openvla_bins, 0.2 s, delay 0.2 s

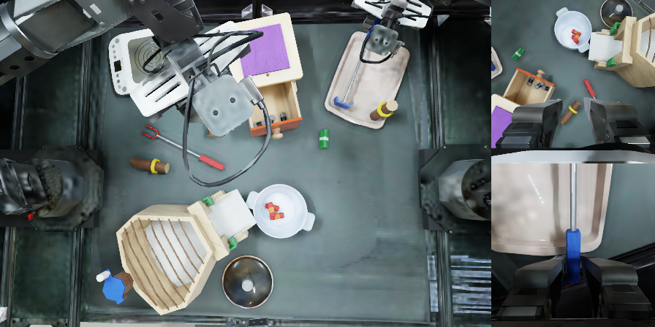R 304 -322 683, 2 6 100, -93 -37 4, 14. L -48 -81 430, 22 38 90, -80 60 -6, 26. Camera 702, -3 -9 -100

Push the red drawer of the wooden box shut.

128 128 128 128 129 128 128 128 128 128 128 128 128 104
